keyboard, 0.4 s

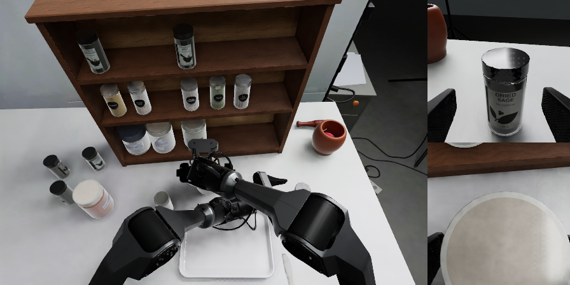R -33 692 383, 0 87 50, 100 1 -2, 99. L 207 711 318, 96 16 24, 25 1 -97, 74. Camera 778, -2 81 58, 100 2 0

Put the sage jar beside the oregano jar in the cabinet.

R> r24 s13 L> d21 f9 w8
